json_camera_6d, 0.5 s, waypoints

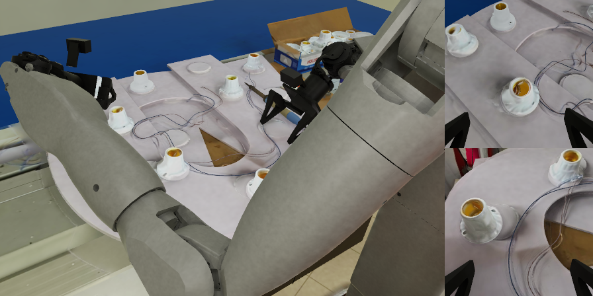R 126 -43 812, -67 74 -3, -58 -50 64, 88. L -294 -123 825, 19 0 98, 97 17 -19, 89. Camera 639, 1 -79 -62
{"right": {"position": [0.126, -0.043, 0.812], "rotation": [-0.463, -0.443, -0.768, -0.581, -0.502, 0.640], "gripper": 0.088}, "left": {"position": [-0.294, -0.123, 0.825], "rotation": [0.165, -0.986, -0.029, 0.968, 0.168, -0.187], "gripper": 0.089}}

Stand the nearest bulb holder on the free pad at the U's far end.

{"right": {"position": [0.120, -0.015, 0.763], "rotation": [-0.396, -0.398, -0.827, -0.701, -0.452, 0.552], "gripper": 0.089}, "left": {"position": [-0.293, -0.124, 0.825], "rotation": [0.162, -0.986, -0.026, 0.969, 0.164, -0.187], "gripper": 0.090}}
